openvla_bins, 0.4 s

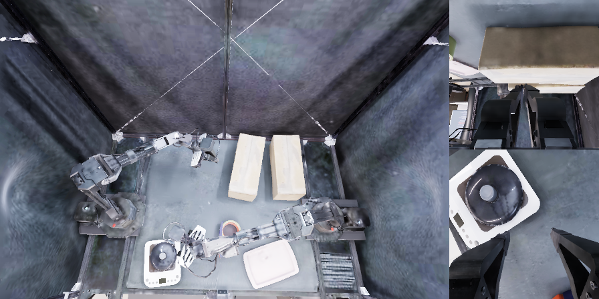R -170 396 950, -52 29 80, 41 -74 53, 49. L -37 46 1028, 75 44 50, 23 -88 42, 0. Camera 1143, 2 -43 -90

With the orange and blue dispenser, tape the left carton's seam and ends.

156 115 131 111 168 162 186 128 128 128 128 128 128 0
